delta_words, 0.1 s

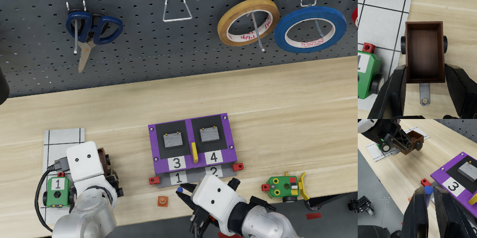R 8 680 118, -77 47 44, 50 1 87, 9. L -150 733 155, -16 84 52, 96 0 29, 40. Camera 787, 0 94 35, 100 0 0

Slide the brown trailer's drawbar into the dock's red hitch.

R right 0 tipaway 0 close 9 L right 15 up 2 near 16 ccw 3 close 11
